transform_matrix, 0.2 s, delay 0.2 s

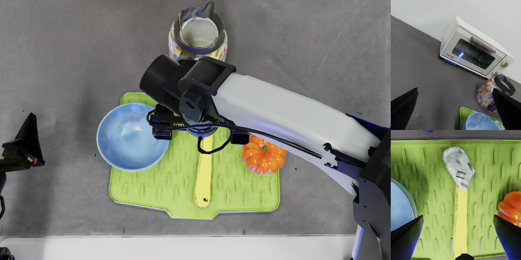R 247 -33 94, 17 -5 -98, -8 -100 4, 82. L 226 267 190, 97 -19 -17, -8 -86 51, 88. Camera -42 -7 844, 36 -2 -93, -2 -100 1
right matrix: 0.982 -0.084 0.168 0.247 -0.077 -0.996 -0.049 -0.033 0.171 0.035 -0.985 0.094; gripper: 0.082
left matrix: 0.243 -0.076 0.967 0.226 0.477 -0.859 -0.187 0.267 0.845 0.507 -0.172 0.190; gripper: 0.088

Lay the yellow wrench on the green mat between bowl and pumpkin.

right matrix: 0.983 -0.087 0.160 0.242 -0.076 -0.994 -0.073 -0.039 0.166 0.059 -0.984 0.135; gripper: 0.088
